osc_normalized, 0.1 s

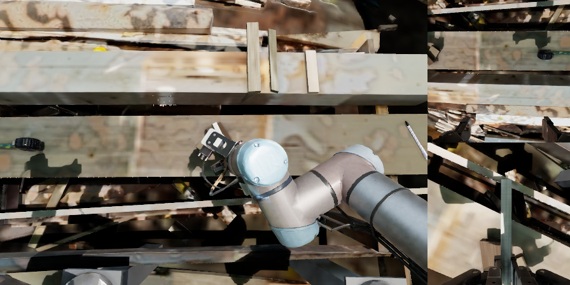R 386 9 819, 19 12 -97, -47 88 2, 13. L 371 446 1173, 48 -1 -88, -2 100 -2, 88. Camera 261 47 1548, 23 2 -97, 2 -100 -1

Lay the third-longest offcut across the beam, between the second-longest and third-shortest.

[0.009, 0.000, -0.003, 0.004, 0.004, 0.000, 1.00, 0.000, 0.000, 0.000, 0.000, 0.000, 0.000, -1.00]
